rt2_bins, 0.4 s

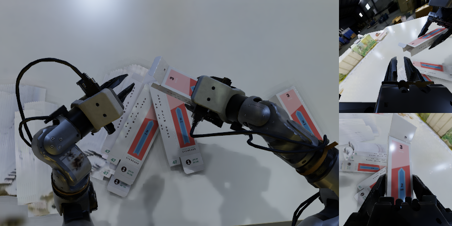R 337 -44 147, 47 61 -64, 87 -44 22, 51. L 340 84 213, 69 -65 -32, -72 -55 -42, 15. Camera 102 13 916, 25 -1 -97, -3 -100 0

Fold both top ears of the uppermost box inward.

0 122 116 116 128 113 169 132 110 114 117 106 150 96 88
